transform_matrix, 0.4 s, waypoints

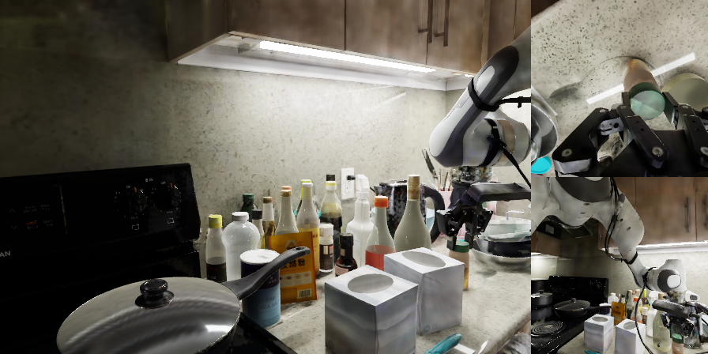R 533 -371 109, 11 -5 -99, 42 91 0, 44. Camera 140 489 396, 81 -57 -13, -58 -82 -3
matrix: -0.900 0.421 0.109 0.533 0.418 0.907 -0.049 -0.371 -0.120 0.002 -0.993 0.109; gripper: 0.044

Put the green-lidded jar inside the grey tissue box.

matrix: -0.902 0.417 0.108 0.530 0.414 0.909 -0.048 -0.353 -0.118 0.001 -0.993 0.168; gripper: 0.003
